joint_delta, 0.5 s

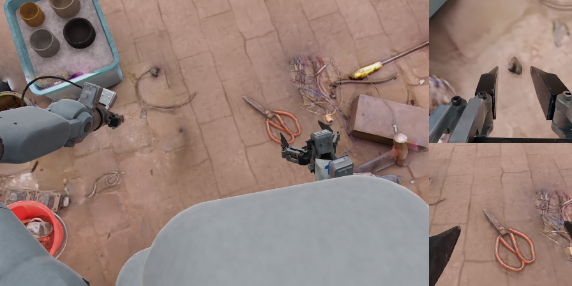R joints -114 73 28 123 12 -15 3, 306 -220 232, 81 10 -58, 13 -99 1, 101. L joints -10 -51 109 -71 -100 9 -2, 478 272 46, 28 -17 -94, -52 -86 0, 33. Camera 98 35 1189, 21 -4 -98, -17 -98 0

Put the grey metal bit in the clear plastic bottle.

L516490502521506486510501
